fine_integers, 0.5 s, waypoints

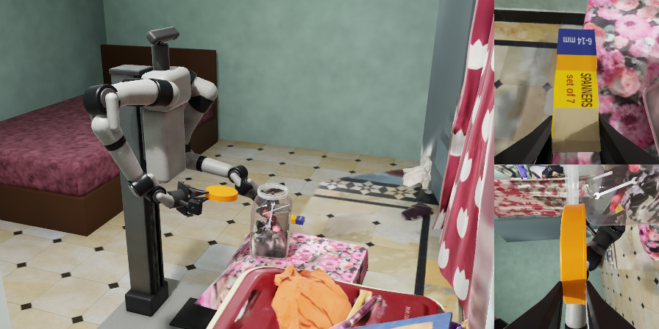R 232 -185 251, 55 82 -13, -7 -11 -99, 19. L 406 123 58, 73 6 -68, 8 -100 0, 37. Camera 929 -1646 950, -33 88 -34, 94 35 0
23214,-18495,25106,-16440,4995,-4445,1944,40640,12338,5775,-28466,-1108,-12419,3666

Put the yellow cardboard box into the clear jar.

23208,-18468,25135,-16445,4962,-4436,502,41114,13763,15044,-28405,4990,-10978,2926
